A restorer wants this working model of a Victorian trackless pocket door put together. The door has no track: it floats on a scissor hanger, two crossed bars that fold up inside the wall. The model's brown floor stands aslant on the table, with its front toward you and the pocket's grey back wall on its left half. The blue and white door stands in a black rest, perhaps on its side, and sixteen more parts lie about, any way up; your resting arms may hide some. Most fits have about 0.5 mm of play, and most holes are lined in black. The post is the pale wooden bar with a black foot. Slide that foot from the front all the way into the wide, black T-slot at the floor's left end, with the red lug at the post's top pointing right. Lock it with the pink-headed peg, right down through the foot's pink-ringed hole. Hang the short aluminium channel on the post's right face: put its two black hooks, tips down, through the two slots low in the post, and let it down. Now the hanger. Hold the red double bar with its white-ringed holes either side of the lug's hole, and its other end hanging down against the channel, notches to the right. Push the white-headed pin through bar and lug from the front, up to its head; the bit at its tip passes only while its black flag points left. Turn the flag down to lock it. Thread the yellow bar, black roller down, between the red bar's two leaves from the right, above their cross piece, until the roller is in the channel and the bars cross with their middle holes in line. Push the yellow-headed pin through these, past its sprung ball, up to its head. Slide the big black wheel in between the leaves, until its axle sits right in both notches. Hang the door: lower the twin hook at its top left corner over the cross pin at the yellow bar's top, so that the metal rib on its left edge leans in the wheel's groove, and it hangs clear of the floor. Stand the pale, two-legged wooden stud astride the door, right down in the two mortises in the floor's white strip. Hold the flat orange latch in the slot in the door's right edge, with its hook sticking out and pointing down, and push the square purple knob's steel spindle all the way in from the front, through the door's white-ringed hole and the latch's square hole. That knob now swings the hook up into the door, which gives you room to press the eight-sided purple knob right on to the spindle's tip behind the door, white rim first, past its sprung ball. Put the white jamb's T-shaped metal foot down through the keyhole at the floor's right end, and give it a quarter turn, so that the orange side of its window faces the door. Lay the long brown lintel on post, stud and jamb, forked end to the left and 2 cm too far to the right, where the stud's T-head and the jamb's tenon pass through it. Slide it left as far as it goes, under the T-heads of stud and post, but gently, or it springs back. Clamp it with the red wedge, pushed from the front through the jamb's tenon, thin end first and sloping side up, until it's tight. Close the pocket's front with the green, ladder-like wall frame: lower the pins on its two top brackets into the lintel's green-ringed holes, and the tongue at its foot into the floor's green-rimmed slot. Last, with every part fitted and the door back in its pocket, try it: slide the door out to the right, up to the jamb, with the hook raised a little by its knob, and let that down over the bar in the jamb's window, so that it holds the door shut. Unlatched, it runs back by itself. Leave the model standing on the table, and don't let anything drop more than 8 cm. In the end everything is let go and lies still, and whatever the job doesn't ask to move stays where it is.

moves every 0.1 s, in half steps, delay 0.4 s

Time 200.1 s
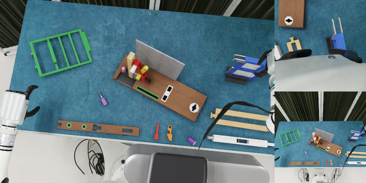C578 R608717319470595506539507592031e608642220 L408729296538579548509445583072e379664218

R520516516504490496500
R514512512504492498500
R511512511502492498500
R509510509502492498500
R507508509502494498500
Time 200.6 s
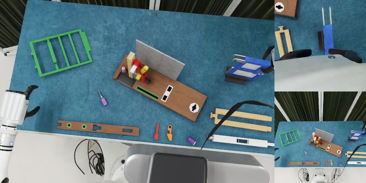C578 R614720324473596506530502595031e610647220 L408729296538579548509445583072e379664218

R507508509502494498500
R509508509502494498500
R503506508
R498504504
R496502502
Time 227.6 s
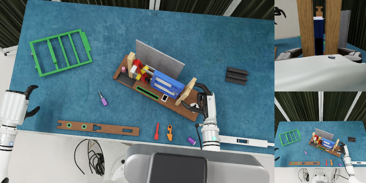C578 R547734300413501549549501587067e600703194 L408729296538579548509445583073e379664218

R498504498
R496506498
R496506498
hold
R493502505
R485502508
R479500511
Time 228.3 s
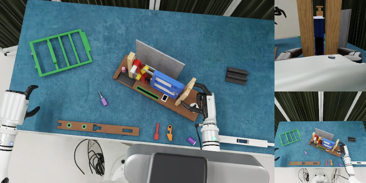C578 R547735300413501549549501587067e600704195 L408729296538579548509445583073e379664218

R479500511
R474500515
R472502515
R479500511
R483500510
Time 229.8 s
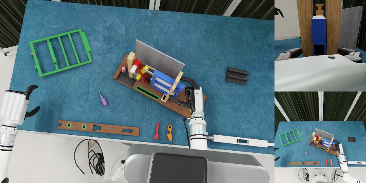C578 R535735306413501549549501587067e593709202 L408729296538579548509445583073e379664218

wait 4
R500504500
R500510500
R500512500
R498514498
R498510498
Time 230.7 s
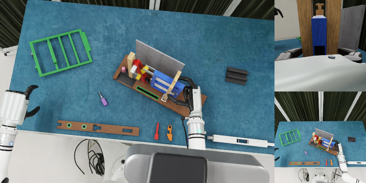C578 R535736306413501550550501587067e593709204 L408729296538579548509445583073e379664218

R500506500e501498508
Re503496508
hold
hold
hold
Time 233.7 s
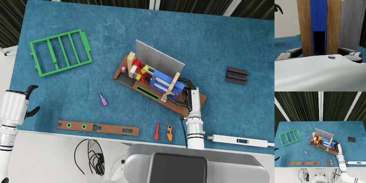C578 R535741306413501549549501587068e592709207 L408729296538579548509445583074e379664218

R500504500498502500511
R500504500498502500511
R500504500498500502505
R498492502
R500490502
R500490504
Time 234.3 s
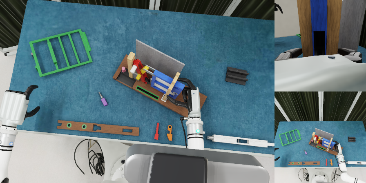C578 R535743306413502549549502587069e592709207 L408729296538579548509445583074e379664218

R498490504504500500513
R498490504504500500513
R498490502502500502509
R498488502
R498488502
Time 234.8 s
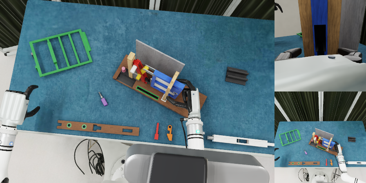C578 R535743306413502549549502587074e592709207 L408729296538579548509445583074e379664218

R500490504
R500490504
R512490497
R521490491
R525490491
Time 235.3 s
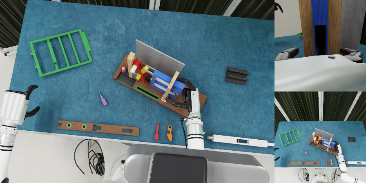C578 R535743306413502549549503587080e593709206 L408729296538579548509445583074e379664218

R514490496
R510490497
R509490495
R513490494
R514488496
R512488497
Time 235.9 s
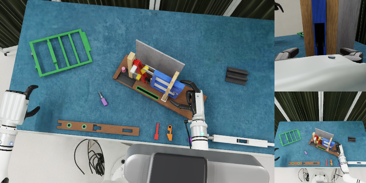C578 R539743303413502549549503587080e595707204 L408729296538579548509445583074e379664218

R510488497
R506490499
R502490502
R498490502
R498490502
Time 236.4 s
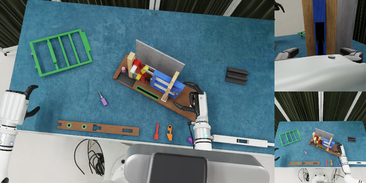C578 R542743302413502549549503587080e597706203 L408729296538579548509445583074e379664218

R500490504
R500490504
R498490504
R500490504
R500490504
R498490504
R498490504
R498488504
R498488504
R526496499494504501496 L528510495498508504496
R552504496486510502500 L557520489499518508500
R570508496482512502500 L575524485497524508500
R542500499490506501500 L545516491499514506500
R538496502490506501495 L545514491499514506495
R542500501484508504495 L559520487499518508495
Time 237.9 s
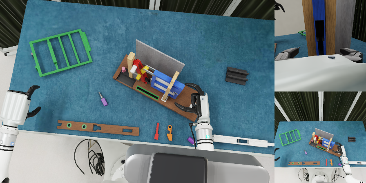C578 R547744301414505551551508585080e600703201 L413731295538580546515445582074e379665219

R557502501482512502500 L575524485497524510500
R532496502490508501500 L545516491497516506500
R525490507490508503494 L545514491499516506495
R527492509487510506494 L557520487499518510495
R540490511484512504500 L575524483497522510500
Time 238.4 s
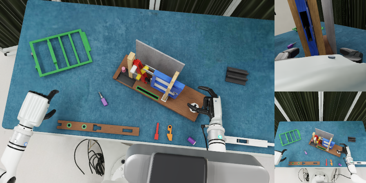C578 R559748299418513556557521579078e606696201 L427735293538584539532448579070e381666224

R523490507492506503500 L545516489496514504500
R516486514492508503494 L545516489496516504495
R512488519487512506494 L557520487499520510495
R517482524485514506500 L575522483499524510500
R510484517492508503500 L545514489497514506500
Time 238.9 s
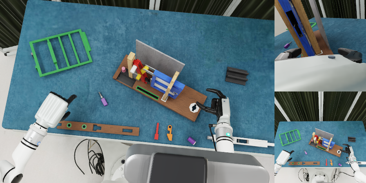C578 R567748299422518560562532571070e609689205 L439739290538587533547452574064e383668229

R504480516492508503492 L545516489497514506495
R500480518489512505492 L555522487499518510495
R499474524487516508500 L573524483497524510500
R498480518493510505500 L545514489497514506500
R495480511493508507492 L543514491499514506495e510506515
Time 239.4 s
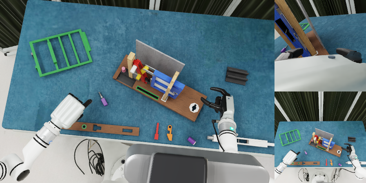C578 R570748302427524564567543561058e610682212 L451743288535590527560457567056e385669235

R495478505489512509492 L557520489499518508495
R491472505487514510500 L573522485499524510500
R491478505495508505500 L545512491499514506500
R493480493495508507494 L545512493499514506495
R494482481489510511494 L557518489497518510495
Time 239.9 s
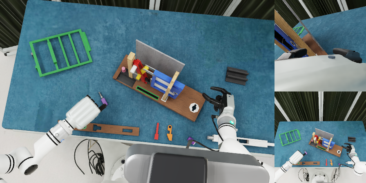C578 R570745304432527568570554547045e609677220 L465748285531593520574463557048e389670241

R491478477488510514500 L575520485497524510500
R495482489493506509500 L545512491499514506500
R494484481493506509500 L543514493501514506500
R492484469489506513500 L557520489499518508500
R493482461486508516500 L575520485497524510500
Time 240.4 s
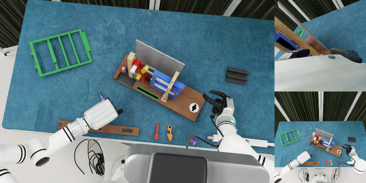C578 R568742300436530571568564535038e609672223 L480753282527595514584470544043e395671248

R498486480493504509500 L545512491499514506500
R494486481493502509496 L543514493499514508495
R493486471488504514500 L555522489499518510495
R492484463486504516500 L573520485499522510500
R494488481493502509500 L545512491499514506500
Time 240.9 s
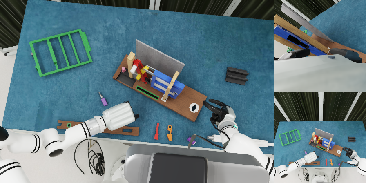C578 R567740292437531571563574524038e611666220 L492756279522597510592476532043e404673256

R492488483491502509500 L545512491499514506500
R485486478488500514500 L557520489499520510500
R485484474486502516500 L575520483499524510500
R492488487493502509500 L547510490501516506500
R491488489491502509500 L545512489501516508500
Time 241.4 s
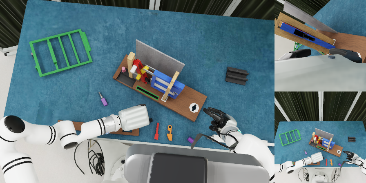C578 R564739284434533568556582514034e613661217 L504761277515599506597484520037e415673263

R486486482487500512500 L555520489499518510500
R481484478484502514500 L572522481499524510500
R491488489491502509500 L547514488501516506500
R491490491491500509500 L541514487503516508500
R488490487489500509500 L543518489499516510500
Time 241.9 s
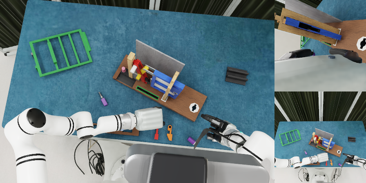C578 R561737277431533564546589503034e614658215 L518765274508600502600491504037e429673268

R486488486489500509500 L549516486501518508500
R489490489493498507500 L539514489503516506500
R491492495495500505500 L531512490501514506500
R491492491493500507500 L517506494502508504500
R489490489493500507500 L505502495
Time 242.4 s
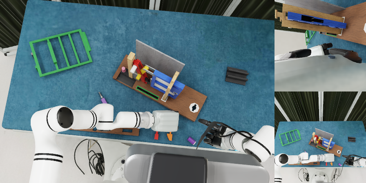C578 R557735273427534560537593493034e614656214 L531769272502600500600498491037e447672269

R491492491493500507500
R493494493493500505500
R491494495493500505500
R489494493495498505500
R489494493495500505500
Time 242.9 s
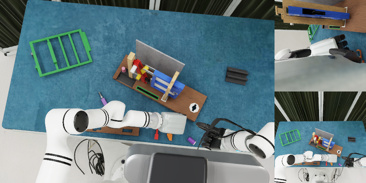C578 R555734269425533557531594486034e614656214 L535771271499600501599501485037e455671268

R494496497
R498496502
R498498504
R498498504
hold
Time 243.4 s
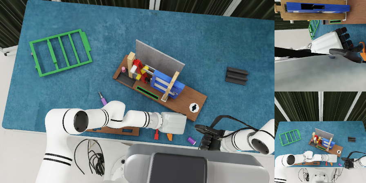C578 R553733267424534556527594480034e613656215 L535770271500600501599501486037e455671268

hold
hold
hold
hold
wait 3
L500512498
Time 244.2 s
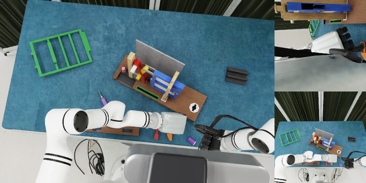C578 R553733268424533556527594481033e613656215 L535770271500600501599501486037e455672268

L500522496500500498500
L499524494
L497518494
L498514496
L498514498
L498516498
L500514496
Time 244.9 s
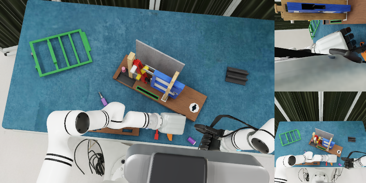C578 R553732268424533556527594481033e613656215 L535774270500600501599500486037e455675267

L500512496500502500487
L500508498500502500487
L498506498500502500491
L500506496
L500504498500500500482
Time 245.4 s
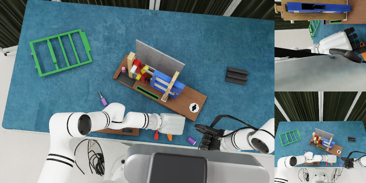C578 R553732268424533556527594481033e613656215 L535777270501600501599500486029e456677267

L498502498500500500484
L498502498500500500490
L500502500500500500490
L500502500500500500490
hold
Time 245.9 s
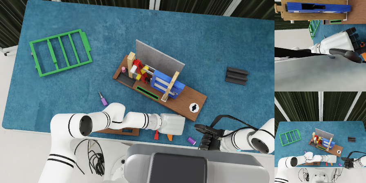C578 R553732268424533556527594481033e613656215 L535778270501600501599499485016e456678266

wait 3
L498486498
L498470498
L502460504
L503458506
L502474504
L502490504
hold
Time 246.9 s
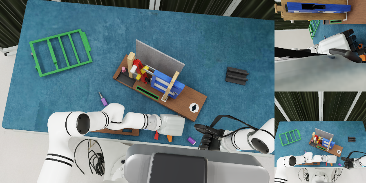C578 R553732268424533556527594481033e613656215 L534774270501600501599499485015e455676267

hold
L497482506496486496490
L493468513491472493490
L490460517485464492490
L490460517483462494490
L490460515485464492490
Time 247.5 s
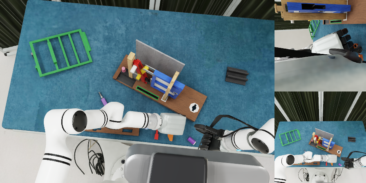C578 R553732268424533556527594481033e613656215 L534770270502600501599499488015e450673269

L489460511481462490490
L490462515483462492490
L492460517485462492490
L490462517487464491490
L488462518487464493490
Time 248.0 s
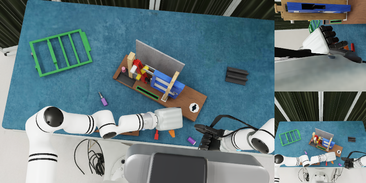C578 R553732268424533556527594481033e613656215 L532760273509599492598492517015e438673269

L488462518487464493490
L490462517489464493490
L490462517489466491490
L492458517489466491490
R480508500 L493474513493478495490
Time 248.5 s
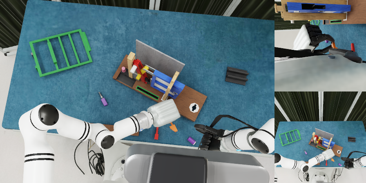C578 R553732268424533556527594481033e613657215 L530751277520597485587490548015e436668270

R464514502 L499490506498492498490
R458514503
R478508503
R482508502
R482510502
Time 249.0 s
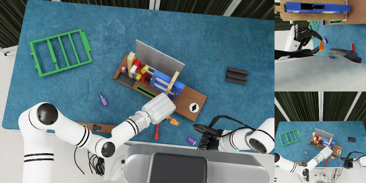C578 R550734268424534556528594481033e613657217 L528744279528594483574490566015e437665271

R478508501
R482506500
R484506502
R484506502
R486506502
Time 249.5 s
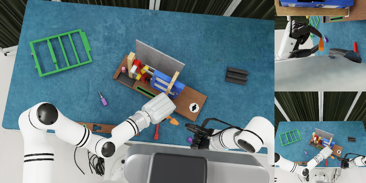C578 R544736269424534556528594481033e611660222 L528744279528594483574490566015e437665271

R488504501
R494502501
hold
hold
hold
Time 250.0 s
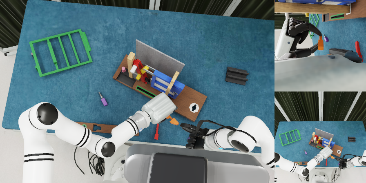C578 R541737269424534556528594481033e610661224 L528744279528594483574490566015e437665271

R491504507500498500500
R483508512500496498500
R482508514
R489504507
R493504507
R493506507500500498500
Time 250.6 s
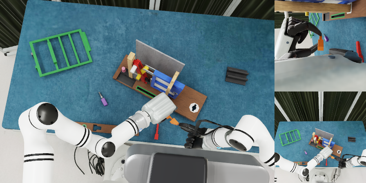C578 R539738270423534555528594481033e608662226 L528744279528594483574490566015e437665271

R491506509
R493504507
R495504505500500498488
R496504504498500498488
R496502502498500500492
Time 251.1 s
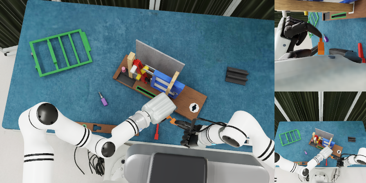C578 R536739272423534554529594482033e606663230 L528744279528594483574490566015e437665271

R498502502
R500500500500500500486
R500500500500500500488
hold
hold
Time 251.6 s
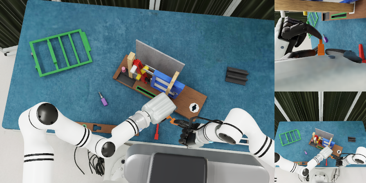C578 R535740273423535554530594481016e605663232 L528744279528594483574490566015e437665271

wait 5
L500500502502500500514
hold
hold
L500502500500500500493
L500502500500500500492
hold
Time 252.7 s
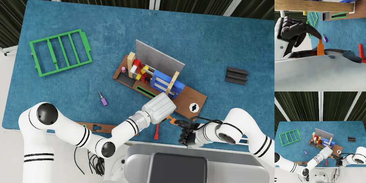C578 R535740273423535554530594481011e605664232 L528744279528594483574490566016e437665271

hold
hold
hold
L498498500498500500511
L498498500498500502511
